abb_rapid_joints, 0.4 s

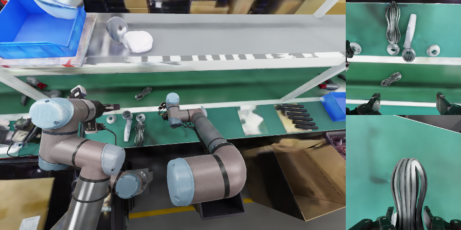R joints 92 -84 125 -130 -90 -12, 431 -62 76, 0 0 -100, -26 97 0, 50. L joints 72 -127 112 -103 -82 -16, 370 269 436, 50 -2 -87, -1 100 -3, 87. Camera 72 4 988, 39 -9 -92, -9 -99 6
T_ROB_R: MoveAbsJ [92.0,-84.4,125.1,-129.9,-90.0,-12.4], vmax, fine, tool0;
T_ROB_R: g_MoveTo 50.0;
T_ROB_L: MoveAbsJ [72.3,-127.2,111.9,-103.3,-82.4,-16.1], vmax, fine, tool0;
T_ROB_L: g_MoveTo 87.0;

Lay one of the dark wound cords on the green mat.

T_ROB_R: MoveAbsJ [93.3,-92.2,135.2,-132.6,-89.8,3.7], vmax, fine, tool0;
T_ROB_R: g_MoveTo 9.8;
T_ROB_L: g_MoveTo 87.6;
